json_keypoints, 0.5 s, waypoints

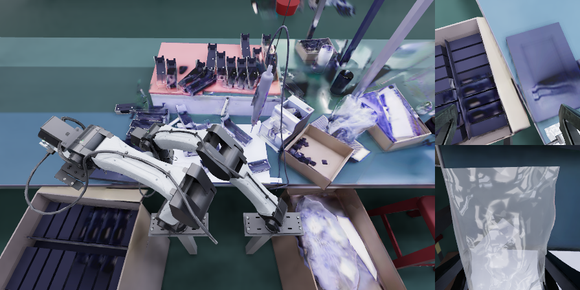R 209 238 26, -1 4 -100, 100 0 -1, 65. L 114 429 249, 23 52 -82, 92 -40 0, 98. Camera -197 44 843, 54 -2 -84, -1 -100 1
{"right": {"points": [209.3, 233.4, 146.0, 166.3, 237.7, 26.3, 250.8, 238.1, 25.8]}, "left": {"points": [87.1, 366.3, 347.6, 168.5, 405.5, 249.0, 60.4, 453.1, 249.4]}}

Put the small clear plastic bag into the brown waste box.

{"right": {"points": [209.5, 233.4, 146.0, 172.4, 237.7, 26.3, 244.6, 238.2, 25.8]}, "left": {"points": [87.0, 366.3, 347.6, 168.5, 405.5, 249.1, 60.4, 453.2, 249.5]}}
